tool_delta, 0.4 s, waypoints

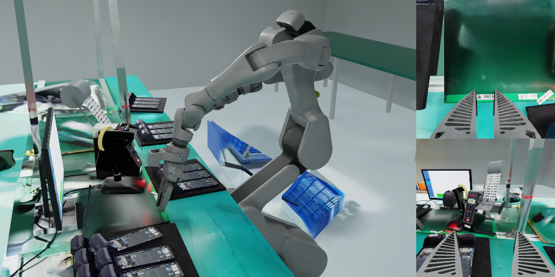R -85 622 2025, -87 36 -35, -37 0 93, 119. L -172 823 1546, -29 95 -9, -28 0 96, 37. Camera 841, 0 34 94, 100 0 0

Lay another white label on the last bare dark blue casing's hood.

R500500500500500500499 L498507477500500500498
